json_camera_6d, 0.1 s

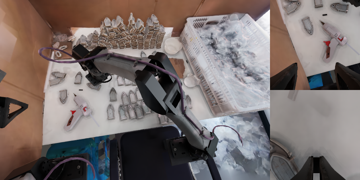R -198 -54 596, -26 21 94, 69 -65 33, 8. L -335 43 292, -2 -1 100, 99 12 2, 50. Camera 548, 6 -41 -91
{"right": {"position": [-0.198, -0.054, 0.596], "rotation": [-0.678, -0.735, -0.026, 0.687, -0.645, 0.334], "gripper": 0.008}, "left": {"position": [-0.335, 0.043, 0.292], "rotation": [0.122, -0.993, -0.004, 0.992, 0.122, 0.017], "gripper": 0.050}}

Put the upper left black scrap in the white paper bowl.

{"right": {"position": [-0.197, -0.071, 0.564], "rotation": [-0.664, -0.746, -0.053, 0.693, -0.640, 0.332], "gripper": 0.003}, "left": {"position": [-0.334, 0.043, 0.292], "rotation": [0.122, -0.993, -0.004, 0.992, 0.122, 0.017], "gripper": 0.050}}
